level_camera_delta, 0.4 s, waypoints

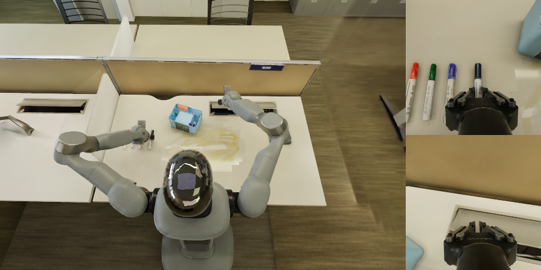R 130 1219 926, -10 83 55, 99 1 16, 10. L -354 1286 676, 1 92 40, 100 0 -2, 15. Camera 1301, 0 88 48, 100 0 0

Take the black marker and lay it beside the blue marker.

R508506507501500500499 L500500500500500500485
